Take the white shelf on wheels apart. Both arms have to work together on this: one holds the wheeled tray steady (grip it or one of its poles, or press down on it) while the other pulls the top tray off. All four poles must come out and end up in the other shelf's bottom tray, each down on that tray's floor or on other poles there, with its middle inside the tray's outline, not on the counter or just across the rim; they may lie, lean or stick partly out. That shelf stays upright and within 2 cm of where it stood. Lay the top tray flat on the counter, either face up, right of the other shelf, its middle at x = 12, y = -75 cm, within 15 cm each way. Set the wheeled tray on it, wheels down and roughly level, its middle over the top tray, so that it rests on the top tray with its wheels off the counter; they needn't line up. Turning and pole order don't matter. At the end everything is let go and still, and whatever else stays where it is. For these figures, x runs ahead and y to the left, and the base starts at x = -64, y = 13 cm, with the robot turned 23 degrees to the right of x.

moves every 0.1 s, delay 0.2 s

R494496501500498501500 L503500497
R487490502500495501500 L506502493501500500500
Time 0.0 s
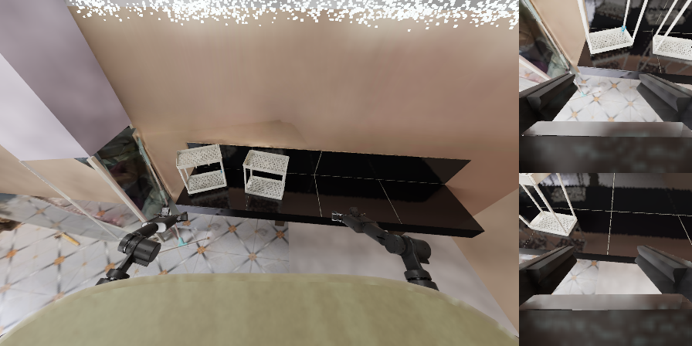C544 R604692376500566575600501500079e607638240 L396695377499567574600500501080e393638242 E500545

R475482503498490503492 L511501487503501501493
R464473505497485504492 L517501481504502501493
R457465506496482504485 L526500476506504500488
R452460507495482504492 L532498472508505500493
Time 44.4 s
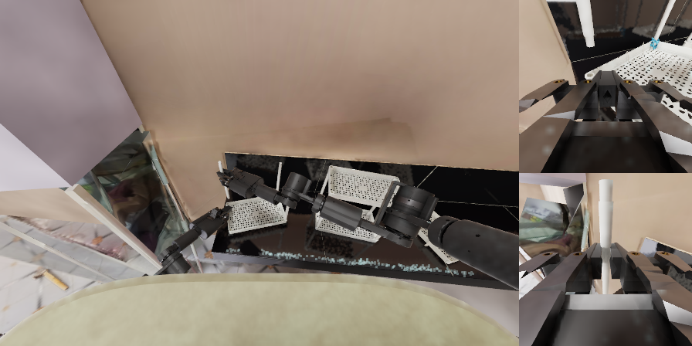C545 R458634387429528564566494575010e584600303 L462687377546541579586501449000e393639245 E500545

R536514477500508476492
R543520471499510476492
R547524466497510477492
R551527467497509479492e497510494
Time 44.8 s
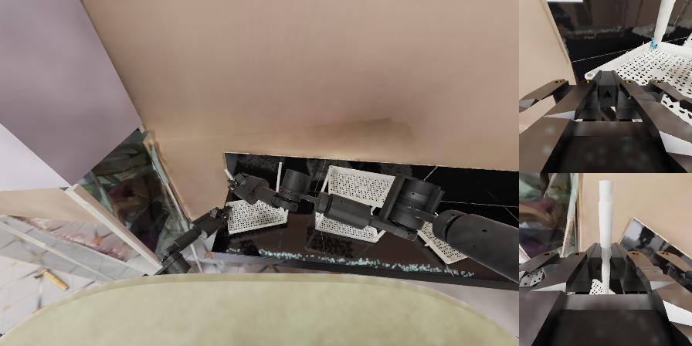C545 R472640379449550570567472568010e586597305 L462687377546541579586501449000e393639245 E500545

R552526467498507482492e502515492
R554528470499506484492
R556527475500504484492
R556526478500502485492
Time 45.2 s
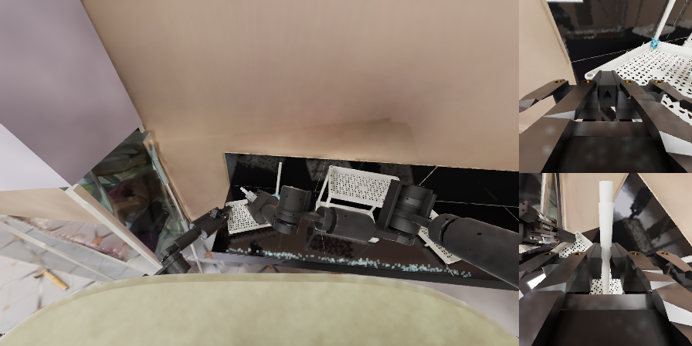C545 R493650365475563573564454562010e585599303 L462687377546541579586501449000e393639245 E500545

R559527481501501485492
R560526485502499486492
R561526486502498486492e534511492
R561525489502498486492e533510490
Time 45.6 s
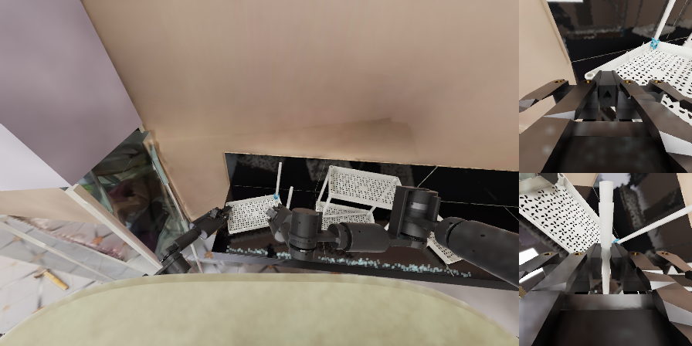C545 R518661356492566574554440560010e594602302 L462687377546541579586501449000e393639245 E500545

R562525489502498485492
R563524492502497485492
R563524493502497485492
R562523496501496485492
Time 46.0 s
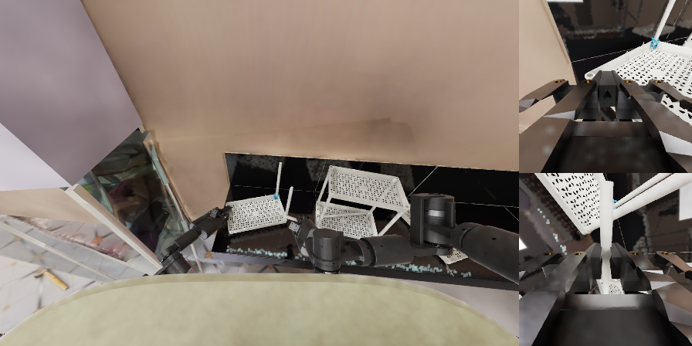C545 R544672351503565576537428559010e609605299 L462687377546541579586501449000e393639245 E500545

R563522498501495485492
R563521502500495486492
R563520507498495487492
R556515518495494490492
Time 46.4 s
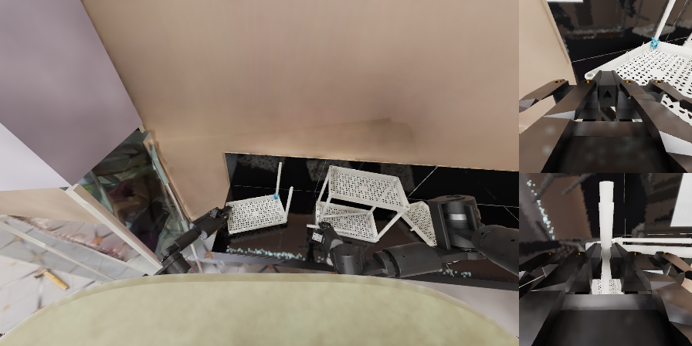C545 R567680349512562578519422559010e622603297 L462687377546541579586501449000e393639245 E500545

R551510529493492492492e541468495
R532509537494494496492e527475497
R516512540495497499492
R503514533496498500492
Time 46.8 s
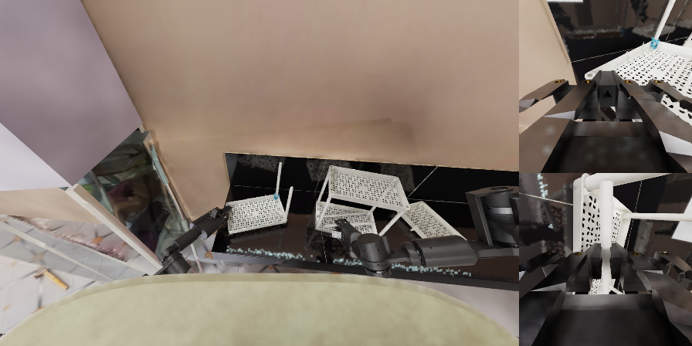C545 R593688358513566574498425566010e639592295 L462687377546541579586501449000e393639245 E500545

R497515525498498501492
R497513518
R499511513
R500506506499500500517
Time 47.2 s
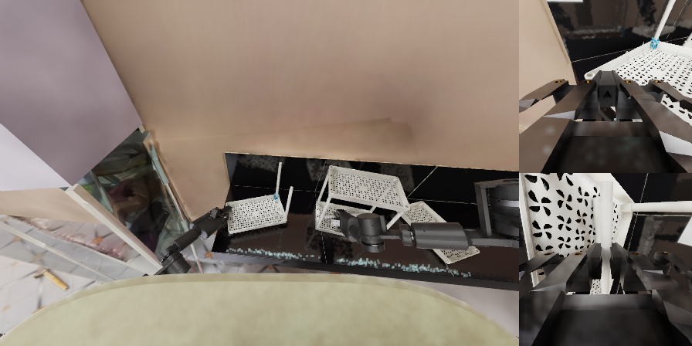C545 R595693370511569572496428569010e639588297 L462687377546541579586501449000e393639245 E500545

R500502501499500500516
R500500500500500500514
R500500500500500500505
hold
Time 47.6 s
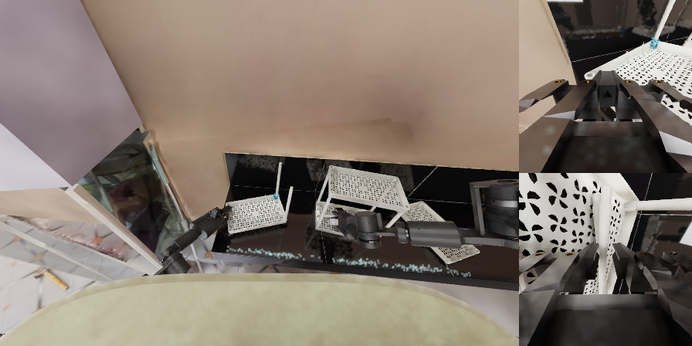C545 R595696373511570571496429570022e638589297 L462687377546541579586501449000e393639245 E500545

hold
hold
hold
R498494497501501501500 L501494501499501500500
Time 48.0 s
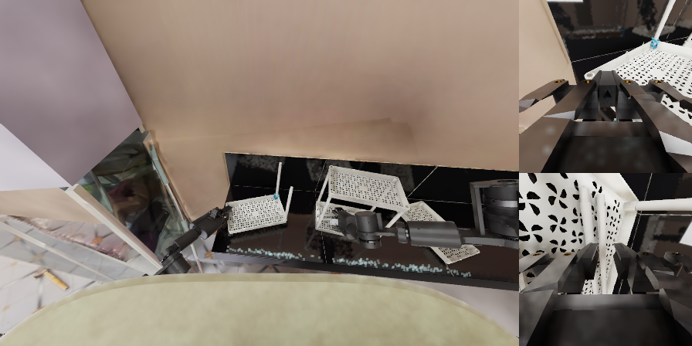C545 R595696373511570571496429570023e638589297 L462687377546541579586501449000e393639245 E500545

R497488494502501501500 L502489502498503501500
R493472490507506505506 L508486502499504501500
R489459486512510509506 L515482502499505501500
R483462477515512512507 L533489502498507502500
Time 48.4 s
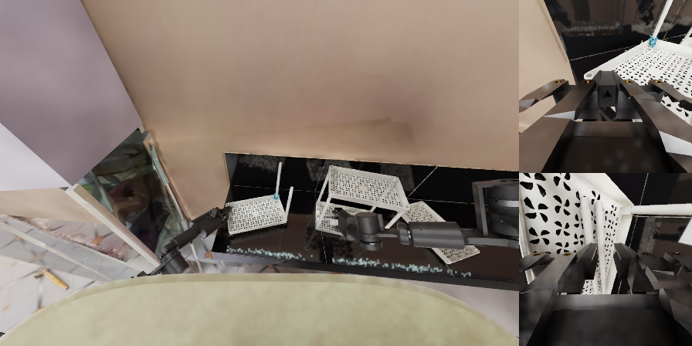C545 R593691371511568573500427568024e638590296 L462686376547544576585500447000e389638248 E500545

R480467470518513515505 L546496504499508502500
R473478465519510519506e490543476 L557498504498508501500
R471488464518507521500 L560499503498509502500
R470489471517503522505 L560497505498509502500
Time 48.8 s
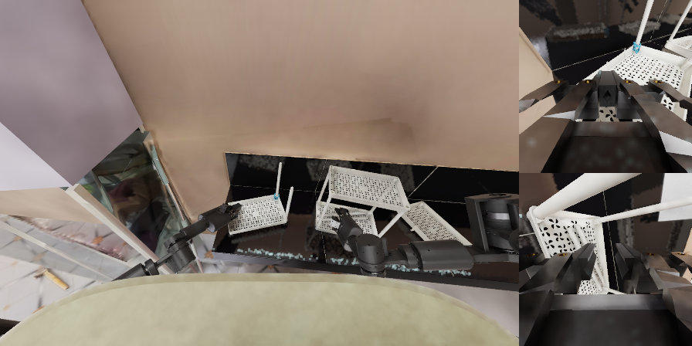C545 R588676363514553584523416550029e638596293 L474683377553546571580500440000e388636257 E500545

R468486478516500523500 L556498505498508501500
R468485483515499524505 L540506505499506501500
R468484486514498525500 L527514503499504501500
R467483490512495526500 L513519501
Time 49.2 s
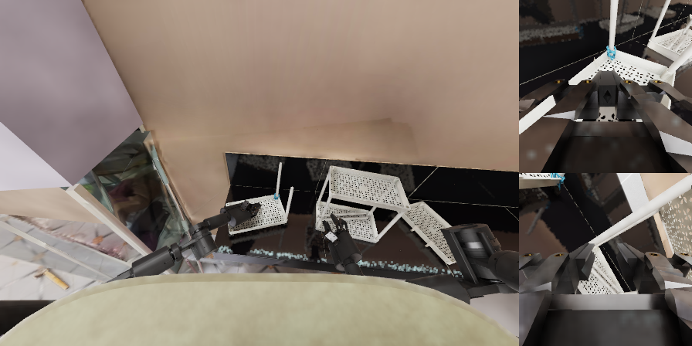C545 R573668351503529596559422522033e633613281 L501684379560551561572499430000e401632272 E500545

R466484491510493526500 L504523500
R466484494508493526500 L500517499
R465484496506492527500 L499510498
R465484500504490526500 L499504499
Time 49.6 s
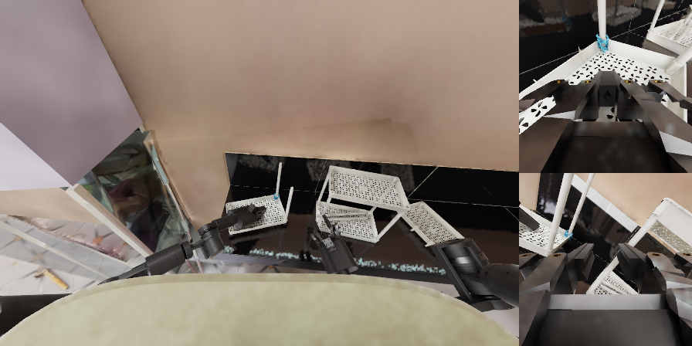C545 R561662347490512599582444515035e630618275 L505692379561552559570500428000e407630276 E500545

R463485502502489526500
R466487508501490523500e494502501
R468488513500491519500e493501503
R479493514499494511500
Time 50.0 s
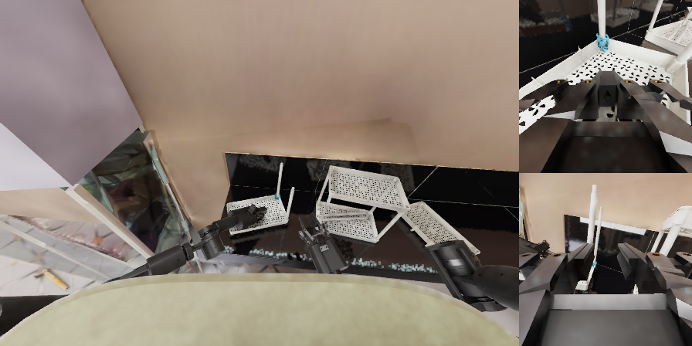C545 R544655347472498596595485527035e627620275 L506693379562551560569499428000e408630275 E500545

R487496513500497505500
R495499508
R498500502
hold
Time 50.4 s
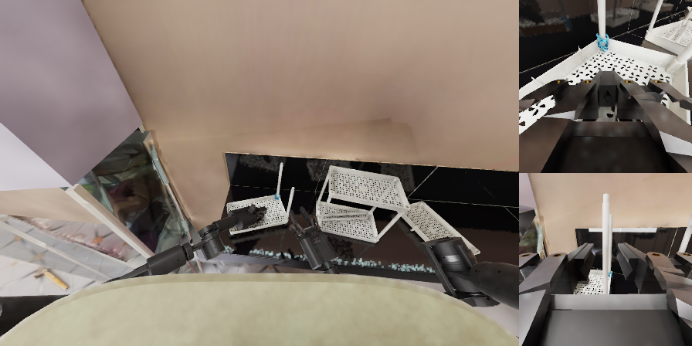C545 R536652352465493594594499535035e624620277 L506693379562551560569499428000e408630275 E500545

hold
R498500506 L499503499
R496500512 L499504499
R493498523500500500496 L498506498
R490498531 L497508497
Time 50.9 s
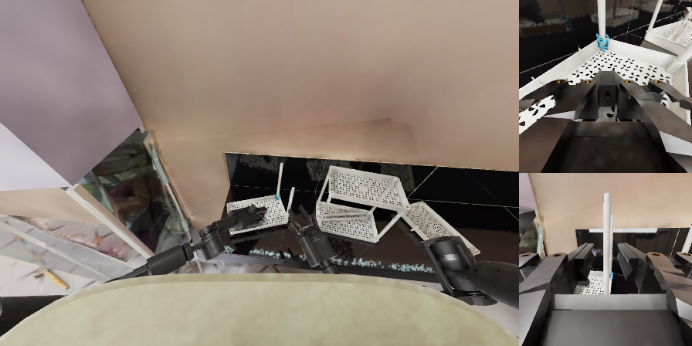C545 R535652354465493593594499535035e623620278 L506693379563550560569499428000e408630275 E500545

R491497525500500500494 L497508497
R493498517 L497508497
R497500508500500500471 L497507497
R499500502500500500472 L497505498
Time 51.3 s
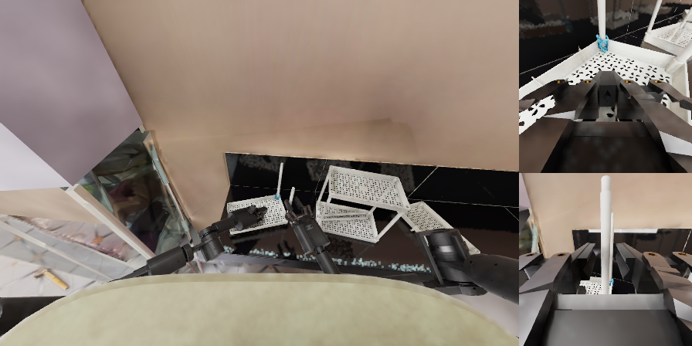C545 R532651364465493593594499535030e620618282 L507693379563549560569500428000e408631274 E500545

R500501500500500500484 L498505498
R500501500500500500492 L498506498
R500500500500500500492 L498505499
R500500500500500500492 L497505499
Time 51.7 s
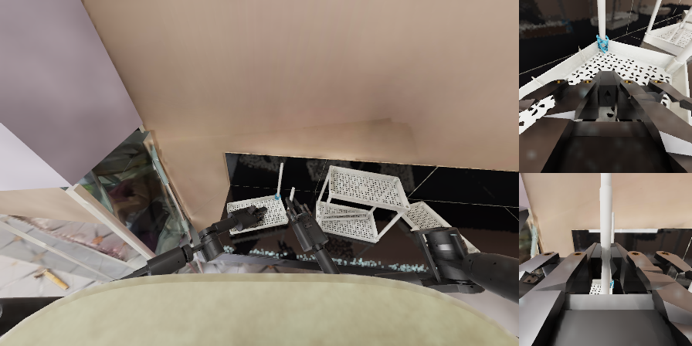C545 R531651366465493593594499535010e620618283 L507693379564548560569500428000e408631274 E500545

R500496500 L497505498
R500492500 L497505498
R499486500 L498505498
R500483500 L498506499
R501476501 L498506499
R500468501 L497505499
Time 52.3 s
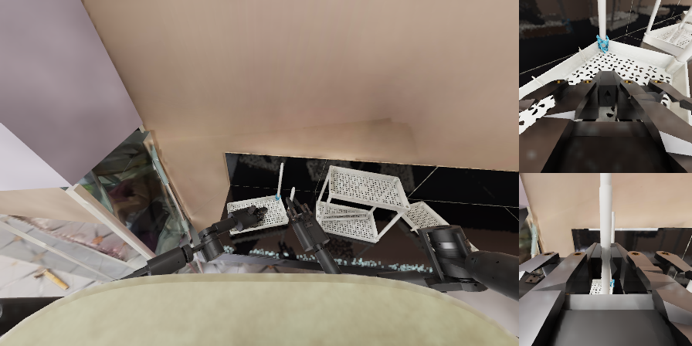C545 R531649365465496594594500535010e621616284 L507693378564548560569499427000e408631274 E500545

R500477501e509496501 L500499501
R501484501e507498499 L503492503
R501493500 L501495502
hold
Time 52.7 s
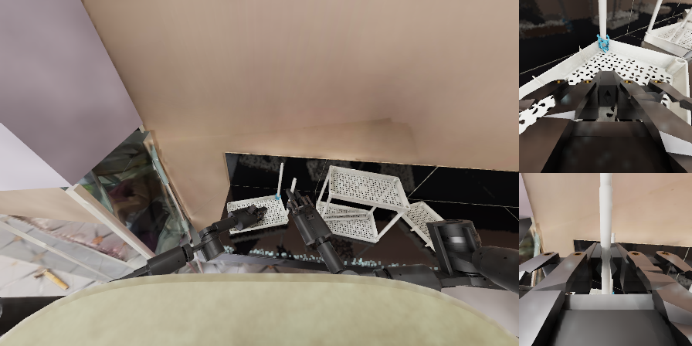C545 R530637366465493593594499535010e624614285 L507693379563549560569500428000e408631274 E500545

hold
hold
R505505496500500497492
R508509492499499494492
R519518483499498487492
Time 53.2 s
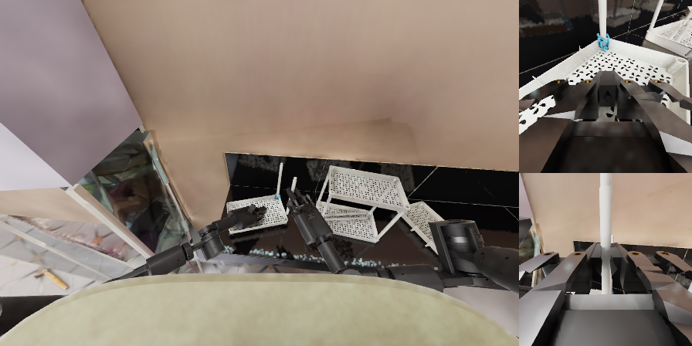C545 R531636366465493594594499535010e626613285 L506693379562551560569500428000e408630275 E500545

R528526475499497481492
R537531473499496476492
R542533474500495473492
R545532482501494473492
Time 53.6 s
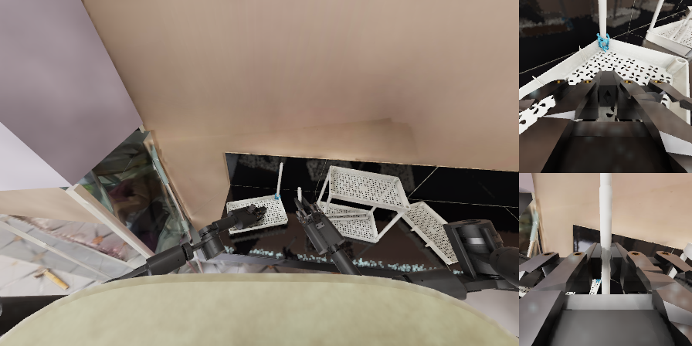C545 R540644358462503592590477538010e635609283 L506693379562551560569500428000e408630275 E500545

R547530488501493472492
R549528495501493471492
R548528498501493472492
R548527503500493473492
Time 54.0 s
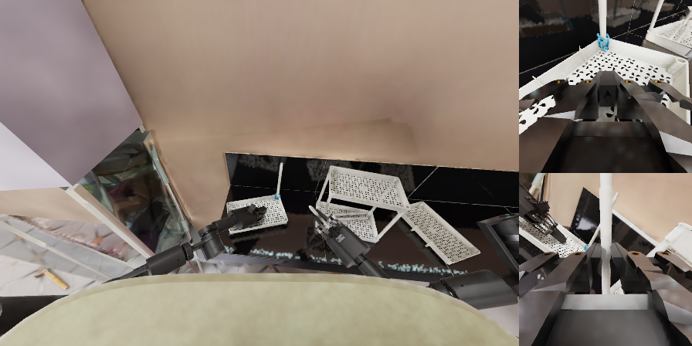C545 R559657351458519589568442545010e649597281 L506693379562551560569500428000e408630275 E500545

R549528506498493472491
R550528511495494472492
R548529514492495474492e510467504
R542530520489497477491e501470512
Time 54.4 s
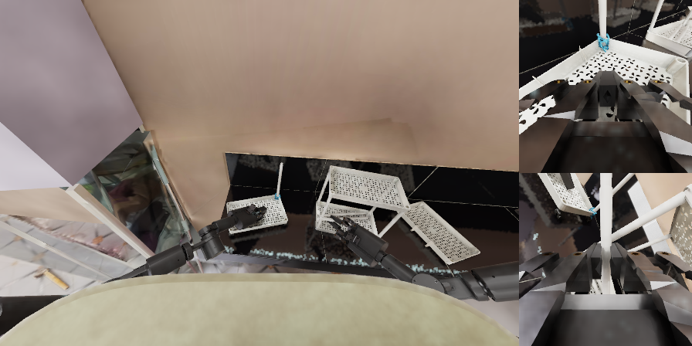C545 R579670351460539583533421552010e658582281 L506693379562551560569500428000e408630275 E500545

R537530525487499479492
R520528531490500485492
R505526535494501490492
R498523528497500494492
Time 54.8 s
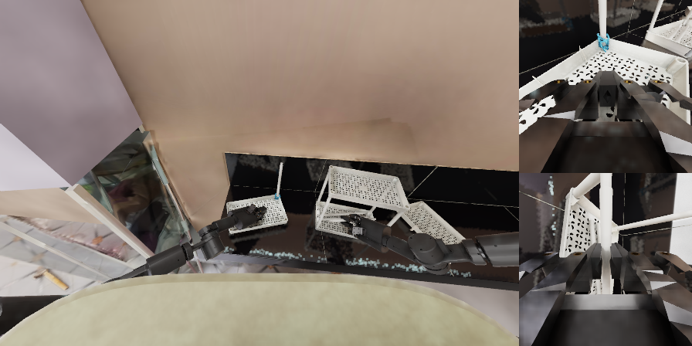C545 R597683361475563574503425566010e657570288 L506693379562551560569500428000e408630275 E500545

R494522520498500498492
R496518513
R500514509499500499492
R500508505499500499516
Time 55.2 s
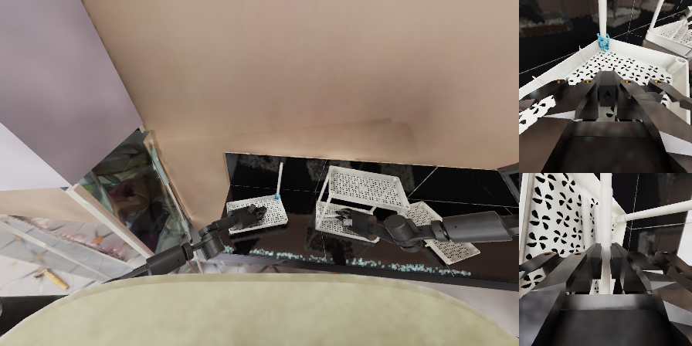C545 R597693372481568571497428569010e647571298 L506693379562551560569500428000e408630275 E500545

R499502501500500500516e501504498
R499500500500500500515e504504496
R501501500500501500505
hold
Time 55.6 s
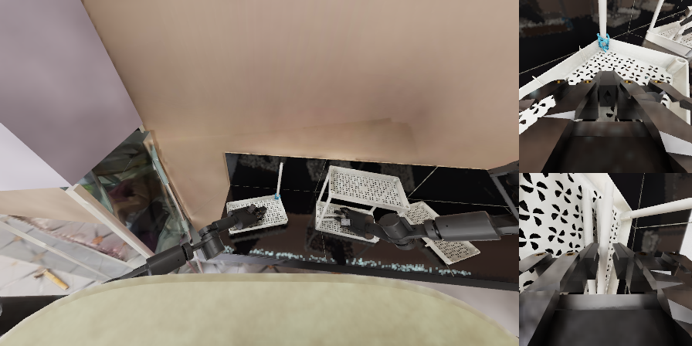C545 R597695373482569570496428570022e645573299 L506693379562551560569500428000e408630275 E500545

hold
hold
hold
R498494497
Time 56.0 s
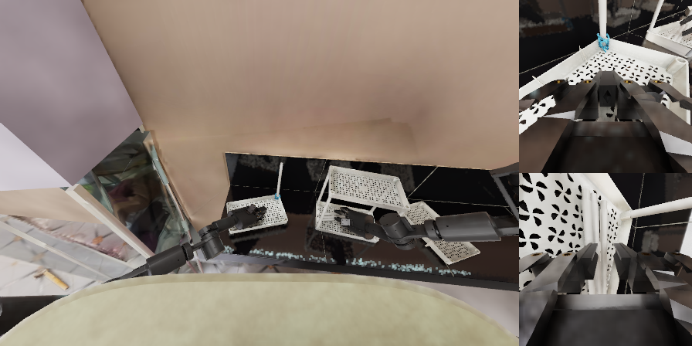C545 R597696373482569570497428570023e645574298 L506693379562551560569500428000e408630275 E500545

R497489493501500501500
R490481485503504505505
R484474479505507508505
R473478467508511513507
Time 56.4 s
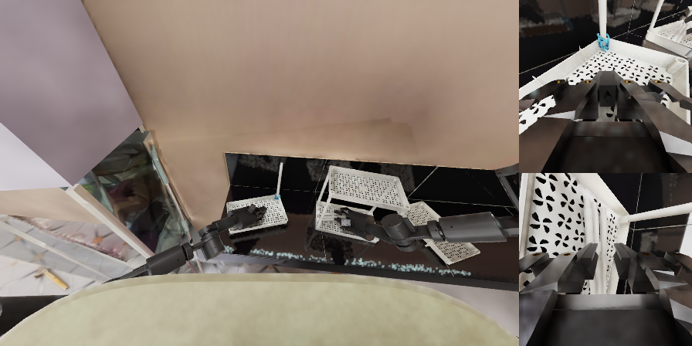C545 R596694371481569570498428570023e646573298 L506693379562551560569500428000e408630275 E500545

R466483458510514518505
R464485462510513521506
R462485466509512523500e493555470
R461483479508510524505e488547474
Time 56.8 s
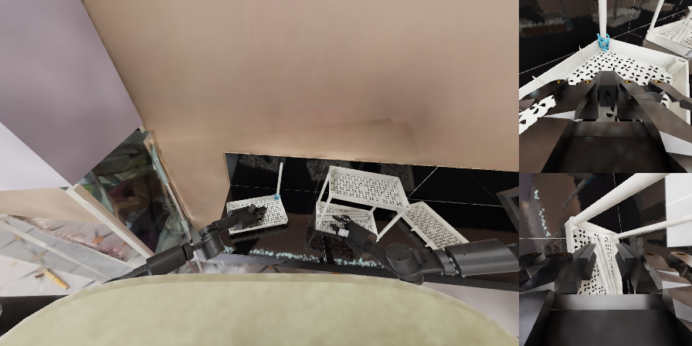C545 R583683356480554582527423558029e650586289 L506693379562551560569500428000e408630275 E500545

R461481488508509526500
R461477501508508526505
R460475508507507526505
R460473517506506526505
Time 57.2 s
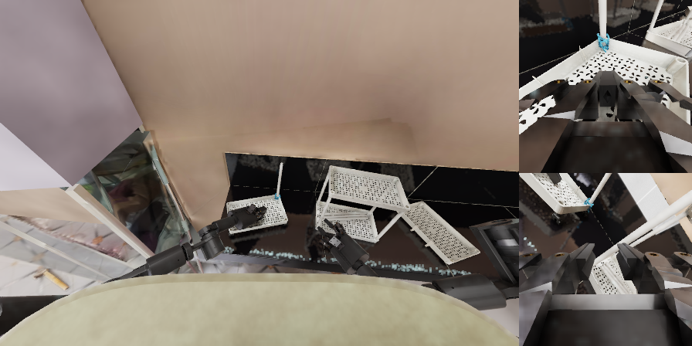C545 R569675349477537590559432543032e646603280 L506693379562551560569500428000e408630275 E500545

R459472523505505527500
R459471533504504526500
R459473539504503525500
R462476544503502521500
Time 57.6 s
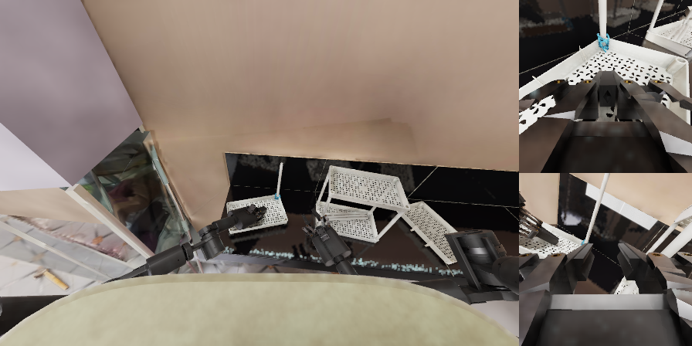C545 R550663357474517595588463530036e633614279 L506693379562551560569500428000e408630275 E500545

R465479548502502518500e466510507
R470482546502502515500e468508506
R475487540501501512500
R485491528501500507500
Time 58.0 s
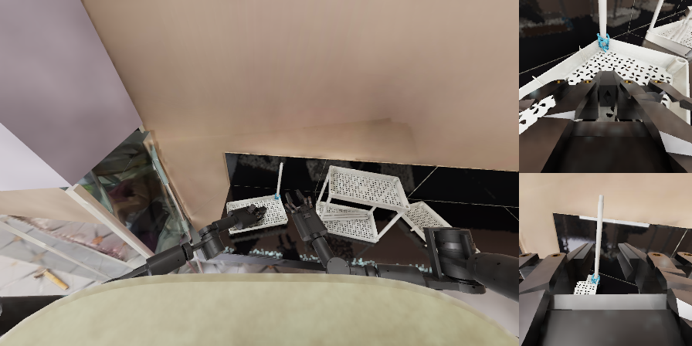C545 R535653375474505596596489526036e620618282 L506693379562551560569500428000e408630275 E500545

R492496518
R497499508
R501500503
hold
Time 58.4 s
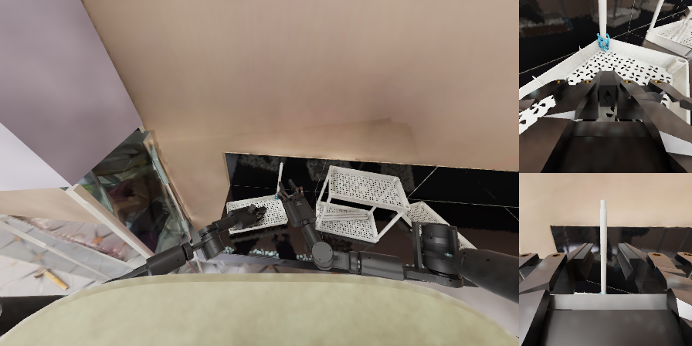C545 R528649387474501597597498526036e611618286 L506693379562551560569500428000e408630275 E500545

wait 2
R498501507 L499503500
R495501513 L499505499
R491500524500500500496 L498506498
R489500532 L497508497
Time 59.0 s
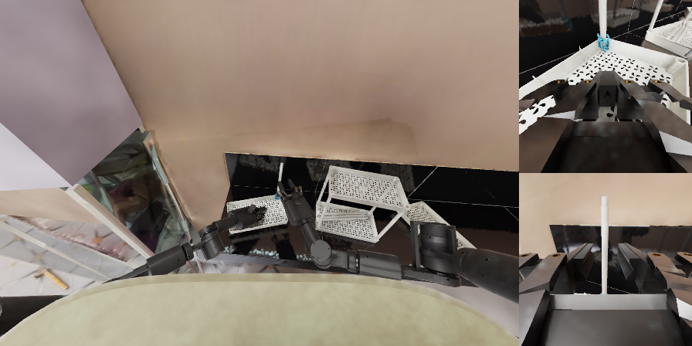C545 R527650389474501597597499526036e610618287 L506693379563550560569500428000e408630275 E500545

R491499526500500500493 L497507497
R493499517 L497507497
R497500509500500500470 L497507498
R499500503500500500473 L497506498
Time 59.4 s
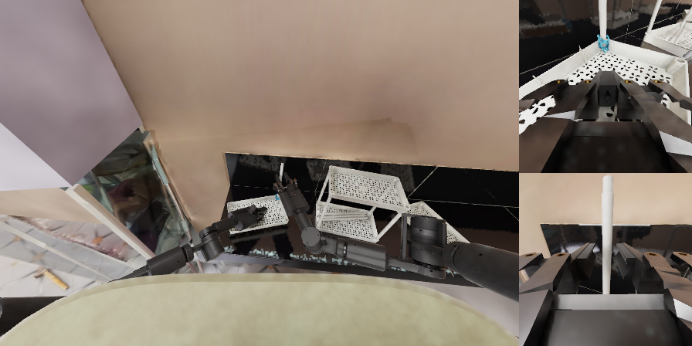C545 R524650400474502597597499526030e603616290 L507693379563549560569500428000e408631274 E500545

R500501500500500500485 L498505498
R500501500500500500492 L498505498
R500500500500500500492 L497505498
R500500500500500500492 L497505499
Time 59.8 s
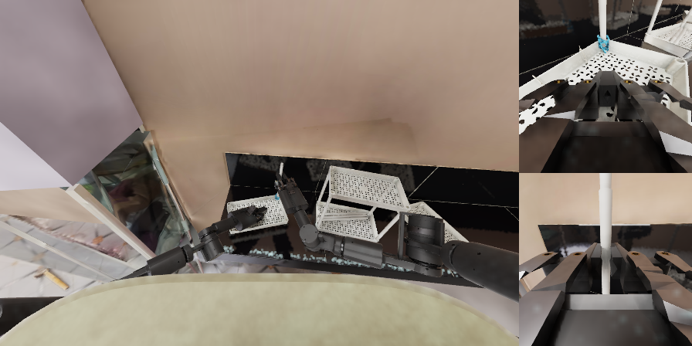C545 R523650402475502597597500525010e602615291 L506693379563548560569500428000e408631274 E500545

R500496500 L498506499
R500491500 L497505499
R501487500 L497505498
R500482500 L498505498
R500476501 L498505499
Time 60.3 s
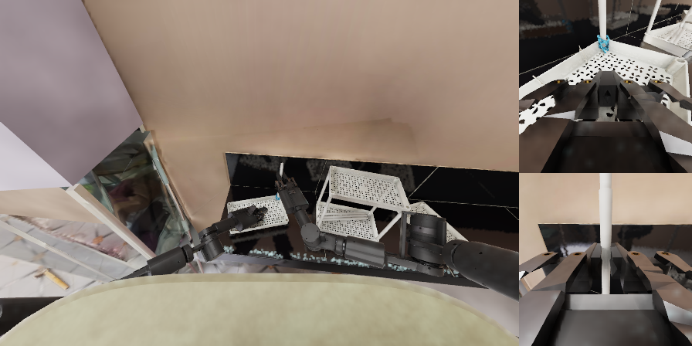C545 R524649401474503597597499526010e603615291 L507693379564548560569500427000e408631274 E500545

R500470501e510496503 L497506498
R502479501e508498501 L500499501
R501485501 L503492504
R500493500 L501496503
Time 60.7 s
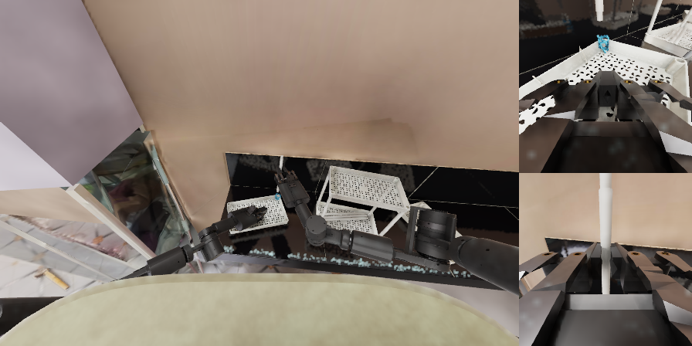C545 R523637402474501597597499526010e606612293 L506693379563549560569500428000e408631274 E500545

hold
hold
hold
hold
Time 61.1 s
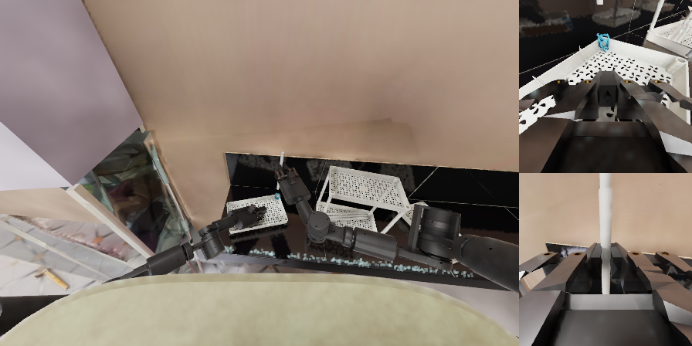C545 R523634402474501597597500526010e608612293 L506693379562551560569500428000e408630275 E500545

R502503494499501498491
R503505488499502496491
R506512473498503493491
R509517461496503490491
R513523450496503486491 L500494499501500499514
R516525445497503483491 L500487499502499498506
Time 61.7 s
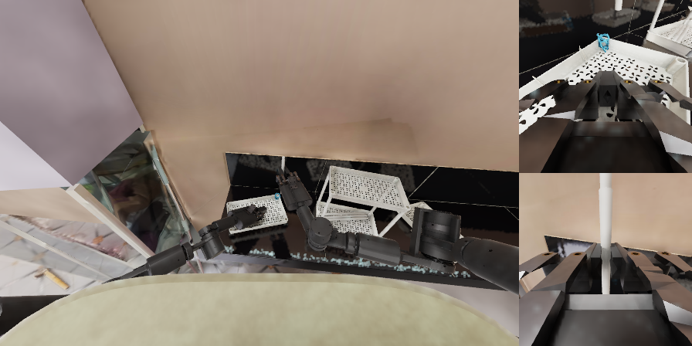C545 R525637394478505597597492522010e609613291 L506693379562551560569500428000e408630274 E500545

R518527443498501482491e513518474 L490477491503497497508
R520525445499499481491e516517472 L483467483504497497500
R526528447500497478491 L469477469504496497509
R530529451501495476491 L459485459505496496509
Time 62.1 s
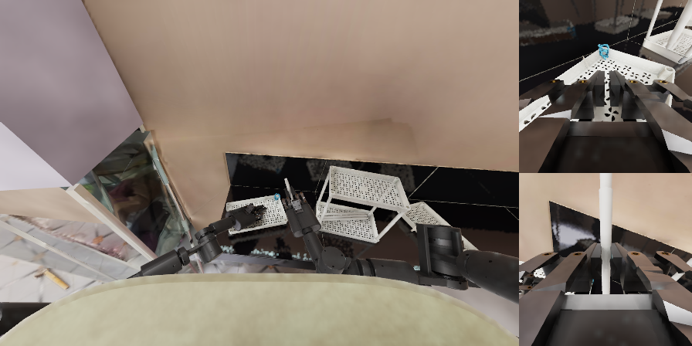C545 R532647371483514598592467521010e615618284 L503685376562547563571500430006e404633267 E500545

R538530460501494474491 L454494454505496496514e468511432
R543530469501493473491 L453498453505496496510
R551530481498493472491 L453499452504496496513
R554530490496493472491 L453499453504495495509
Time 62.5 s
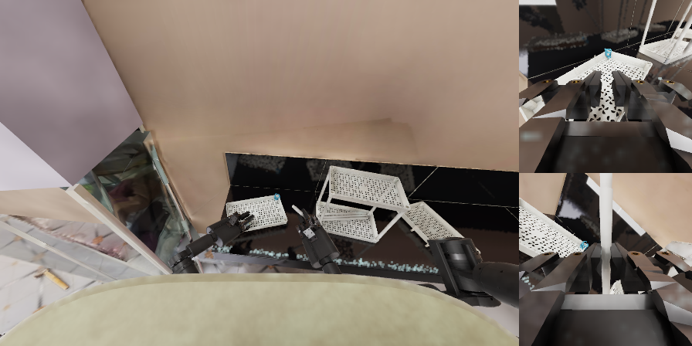C545 R543659353482519597575439526010e625620277 L489680362561540569575501433014e393639246 E500545

R557529500494493474491 L459499459504496496511
R558529505492493475491 L465499463504497497508
R559528511491493476491 L476499474503498498508
R558527515490493477491 L484501482501498499505
